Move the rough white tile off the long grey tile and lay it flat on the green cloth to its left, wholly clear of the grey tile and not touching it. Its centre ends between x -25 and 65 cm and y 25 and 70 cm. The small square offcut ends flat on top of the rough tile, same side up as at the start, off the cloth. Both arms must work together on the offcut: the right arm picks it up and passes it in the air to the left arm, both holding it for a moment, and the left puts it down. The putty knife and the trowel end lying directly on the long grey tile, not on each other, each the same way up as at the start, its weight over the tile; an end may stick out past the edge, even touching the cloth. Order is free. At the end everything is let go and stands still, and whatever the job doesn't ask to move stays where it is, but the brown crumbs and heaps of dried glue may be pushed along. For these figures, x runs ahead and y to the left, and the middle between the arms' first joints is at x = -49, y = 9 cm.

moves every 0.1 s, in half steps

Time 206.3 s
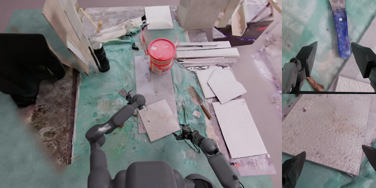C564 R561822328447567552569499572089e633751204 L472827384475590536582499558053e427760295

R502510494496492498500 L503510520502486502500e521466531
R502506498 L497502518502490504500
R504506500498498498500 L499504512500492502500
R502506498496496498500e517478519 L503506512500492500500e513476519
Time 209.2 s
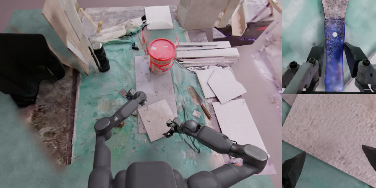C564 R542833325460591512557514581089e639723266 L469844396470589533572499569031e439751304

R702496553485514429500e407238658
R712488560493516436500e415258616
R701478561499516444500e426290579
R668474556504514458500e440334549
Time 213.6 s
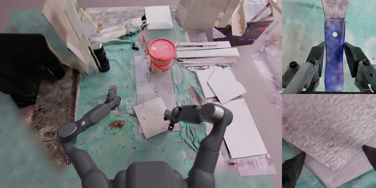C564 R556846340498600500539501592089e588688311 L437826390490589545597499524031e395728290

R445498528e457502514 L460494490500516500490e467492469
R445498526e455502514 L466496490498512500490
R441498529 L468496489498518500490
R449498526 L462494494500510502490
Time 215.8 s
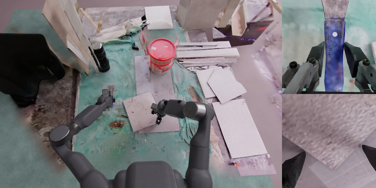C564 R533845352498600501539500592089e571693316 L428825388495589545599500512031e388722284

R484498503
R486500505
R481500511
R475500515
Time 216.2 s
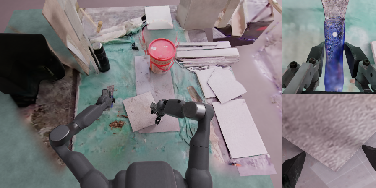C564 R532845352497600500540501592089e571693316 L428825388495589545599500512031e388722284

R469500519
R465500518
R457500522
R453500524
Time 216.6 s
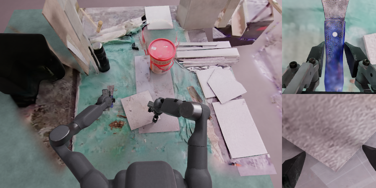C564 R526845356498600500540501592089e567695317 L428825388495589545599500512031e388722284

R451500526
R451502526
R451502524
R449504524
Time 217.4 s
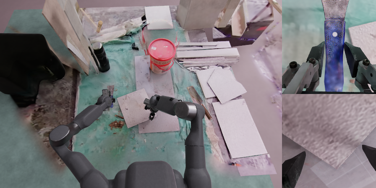C564 R520844360498600500541501591089e561697317 L428825388495589545599500512031e388722284

hold
R500504498
R500504498
R500504498
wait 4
R496502504502496502500
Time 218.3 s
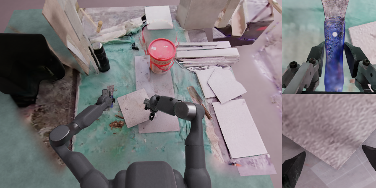C564 R520844360498600500540501592089e561697318 L428825388495589545599500512031e388722284

R492506510502494502500
R490504510
R488502509
R481500511
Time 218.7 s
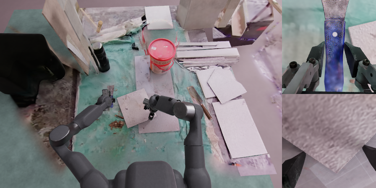C564 R519845361498600500539501592089e560698318 L428825388495589545599500512031e388722284

R475498515
R467498519
R463498518e490516502
R461498518e490518502
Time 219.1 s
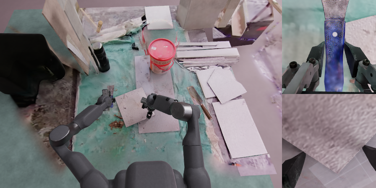C564 R515845363498600500539500592089e557701318 L428825388495589545599500512031e388722284

R459498518
R459498520
R459498518
R463498518
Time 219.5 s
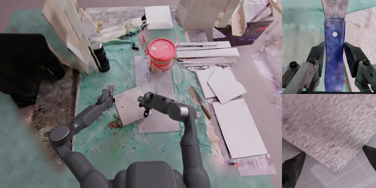C564 R509845366498600500539501592089e553704318 L428825388495589545599500512031e388722284

R463498518
R461498518
R459498518
R457498518502500506500
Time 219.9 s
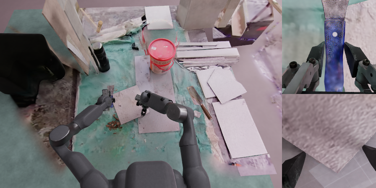C564 R503845370497600501538500592089e552709318 L428825388495589545599500512031e388722284

R459498518504500508500
R459498518504500510500
R459498518504500510500
R461496518505500512500
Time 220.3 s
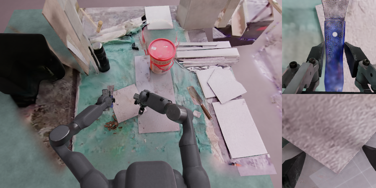C564 R497846373492600503538500592089e552713318 L428825388495589545599500512031e388722284

R461496516505500512500
R463496516505500512500
R463496516503500512500
R461496518505500512500
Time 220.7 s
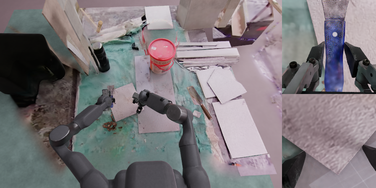C564 R491845376484599506538500592089e552715318 L428825388495589545599500512031e388722284

R463498518505500512500
R461498516507498512500
R463496516508498510500
R463496514506500510500
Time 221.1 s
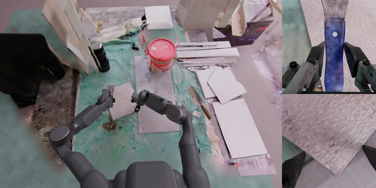C564 R485846379478597510538499592089e552717318 L428825388495589545599500512031e388722284

R461498514505500512500
R463498514505500512500
R467498513506498510500
R469506513502498510500
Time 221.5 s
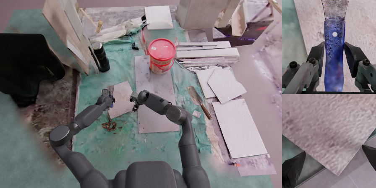C564 R479846382471595513538498593089e552720318 L428825388495589545599500512031e388722284

R467512513499500512500
R463510514501502514500
R461504514503500512500
R459500514503500512500
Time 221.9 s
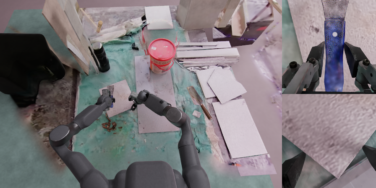C564 R474847385466593514537499593089e552727317 L428825388495589545599500512031e388722284

R455498516503502516500
R457496514503500512500
R463498512502500506500
R482476501498502506500
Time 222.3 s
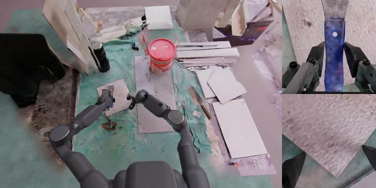C564 R469847388462591517536498593089e554737314 L428825388495589545599500512031e388722284

R499454488496506510500
R529424485
R543404484
R526432493
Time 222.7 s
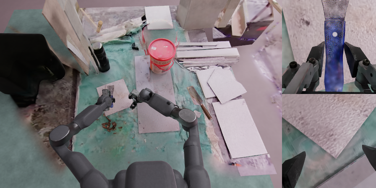C564 R474835385460590516539501592089e567734315 L428825388495589545599500512031e388722284

R506470498
R498496498
hold
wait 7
R524498495502508500500
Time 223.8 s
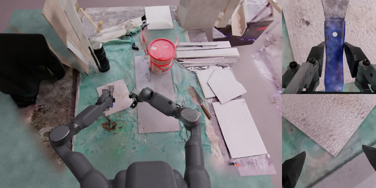C564 R475832385460590517539500592089e571732315 L428825388495589545599500512031e389722284

R546496490504516502500
R563496481504522502500 L524500499
R565498475504522502500e581484486 L548502496
R567496475506520500500 L570502493
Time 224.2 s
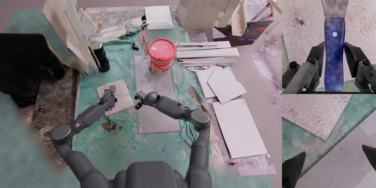C564 R485831384461589526551498586089e583730313 L432825388494589545599500513031e390723286

R569494477506520502500 L573504489
R565496475504522504500 L573504489
R563498475504522504500e563490475 L575506489
R561496475504522502500e555480478 L572506491
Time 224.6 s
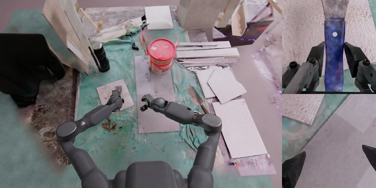C564 R499830381464586536565495576089e597731308 L446825387494589545599500513031e395725291

R569496477504522500500 L572506491
R567494479504522502500 L570504491
R567498477504522502500e551486470 L573504489
R565498477504522502500e545480474 L571504489
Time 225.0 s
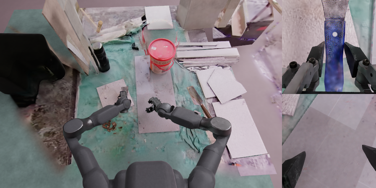C564 R514829377471584545578493562089e609729301 L462826385494589545599500513031e403727296

R569496479506522502500 L571506489
R569494481506524502500 L570506491e535528518
R567498477504524502500 L570506491e537532516
R563498477504522502500 L570506491
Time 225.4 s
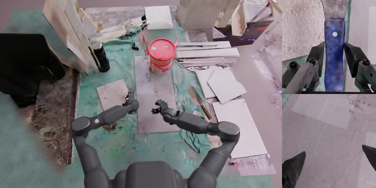C564 R529827375479582554588491547089e618728294 L476826384495589545599500512031e411732301

R565498477504522502500 L568504491
R567498477504522502500 L566504493
R567498477504524502500 L566506493
R567498477504524502500 L566512493e548530512
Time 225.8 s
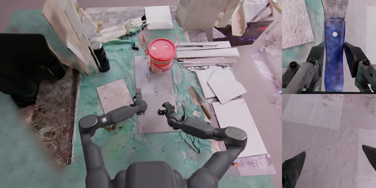C564 R543826372488579560594491532089e625728287 L490827382495589546599500512031e420735305

R565500477504522504500 L566516491e548534510
R567502479504524504500 L558534493
R569504479504524502500 L548544496
R565506479506524502500 L528556497
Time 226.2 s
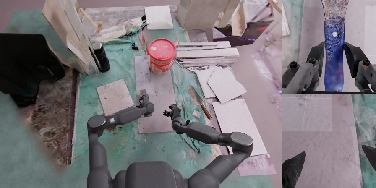C564 R557826369496576565599492515089e631728280 L502833382495589546599499512031e430741306

R567506479506524502500 L518560497
R567510477504522502500 L504548498
R567510479504522502500e520512461 L498532498e506526490
R569512479504524502500e518514461 L496514500500500500522e498520492
